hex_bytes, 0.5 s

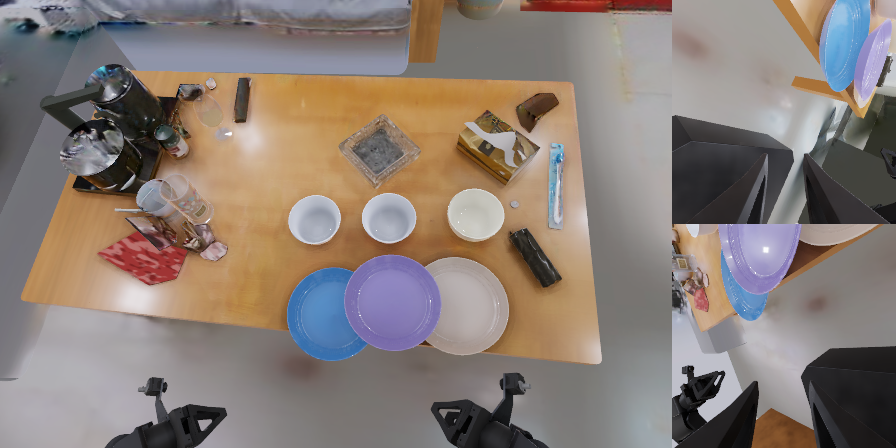R 94 772 -32, -61 70 36, 60 71 -37, 38. L -315 819 -41, 62 71 33, 63 -71 33, 27. Base. Camera 932, -10 92 38, 99 11 0

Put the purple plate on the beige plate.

7FE8058008008008009F380B7F17F280B80F7F8BA691F789800
